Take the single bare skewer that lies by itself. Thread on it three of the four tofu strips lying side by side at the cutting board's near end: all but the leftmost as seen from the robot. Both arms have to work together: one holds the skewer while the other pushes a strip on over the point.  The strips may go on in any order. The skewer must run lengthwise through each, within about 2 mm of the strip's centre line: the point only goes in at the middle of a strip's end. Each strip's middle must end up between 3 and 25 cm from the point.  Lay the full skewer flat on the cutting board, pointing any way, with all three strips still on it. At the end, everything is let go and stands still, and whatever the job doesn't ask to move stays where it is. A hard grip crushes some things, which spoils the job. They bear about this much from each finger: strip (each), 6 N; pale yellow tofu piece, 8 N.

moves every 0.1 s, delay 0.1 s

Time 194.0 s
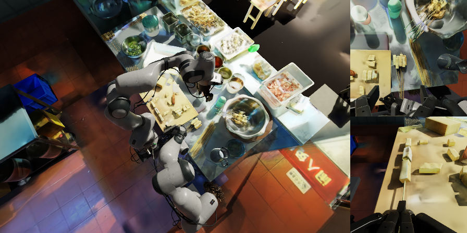C572 R481851342457558570585500552002e498713240 L550745362511598484554480418072e428688336

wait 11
R500499499500500500534
R500499499500500500534
R500499499500500500530
R500499499500500500521
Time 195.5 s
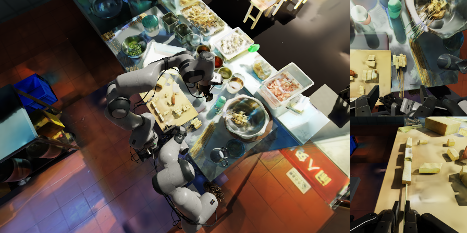C572 R481851342457558570585500552020e498713240 L550745362511598484554480418072e428688336

R500499499500500500511
hold
hold
hold
